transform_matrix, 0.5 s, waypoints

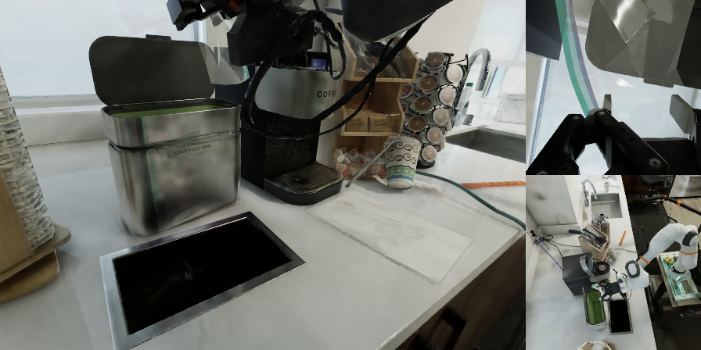R 765 284 361, 96 4 -27, -10 98 -18, 65. Camera 277 486 319, 74 -53 -41, -57 -82 5
matrix: -0.261 -0.096 0.961 0.765 -0.201 0.979 0.043 0.284 -0.944 -0.182 -0.274 0.361; gripper: 0.065

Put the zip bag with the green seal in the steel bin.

matrix: -0.199 -0.116 0.973 0.794 -0.218 0.973 0.072 0.298 -0.956 -0.197 -0.219 0.302; gripper: 0.025
